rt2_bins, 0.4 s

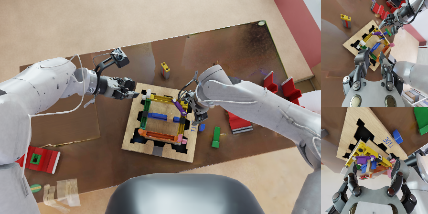R 434 -89 124, -5 20 -98, -83 -55 -7, 103. L 463 120 246, 10 -75 -65, -73 -50 46, 25. Camera 190 16 1005, 28 1 -96, 4 -100 0

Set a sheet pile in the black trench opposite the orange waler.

0 134 88 122 122 122 185 36 116 123 168 126 158 171 204
